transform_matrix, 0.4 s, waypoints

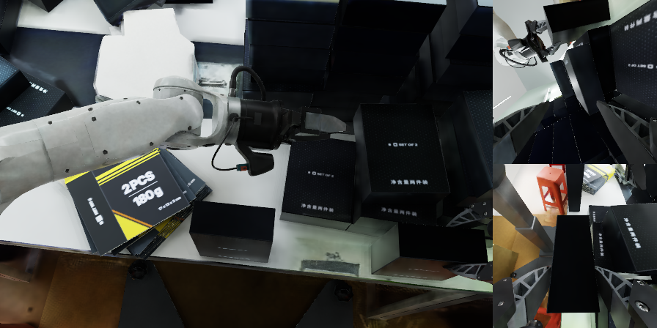R 297 -330 150, 1 55 -84, 100 -1 0, 53. L 462 -129 193, 11 -97 -24, 31 26 -91, 78. Camera 120 -25 792, 41 4 -91, 10 -99 0
right matrix: 0.004 1.000 0.007 0.297 0.836 -0.007 0.549 -0.330 0.549 0.004 -0.836 0.150; gripper: 0.053
left matrix: -0.944 0.312 0.106 0.462 -0.022 0.261 -0.965 -0.129 -0.328 -0.914 -0.239 0.193; gripper: 0.078

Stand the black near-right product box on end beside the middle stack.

right matrix: 0.004 1.000 0.004 0.296 0.837 -0.006 0.547 -0.329 0.547 0.001 -0.837 0.144; gripper: 0.013
left matrix: -0.969 -0.022 0.244 0.485 -0.245 0.144 -0.959 -0.166 -0.014 -0.989 -0.145 0.139; gripper: 0.080
